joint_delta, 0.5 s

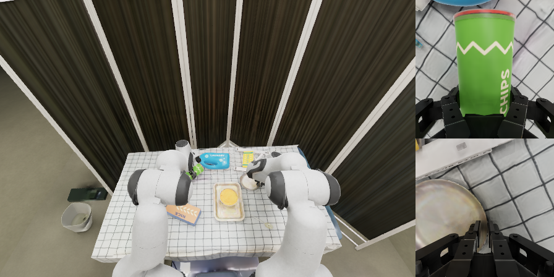R joints -1 25 -4 -129 19 155 -39, 544 -294 24, 5 10 -99, -46 -88 -11, 11. L joints -15 31 9 -114 -14 145 9, 610 171 46, 2 -6 -100, -77 -64 3, 58. Camera -84 26 1127, 69 2 -72, 0 -100 -2

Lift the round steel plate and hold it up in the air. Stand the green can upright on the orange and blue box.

R389436578469634469343489 L609349421399341487708460
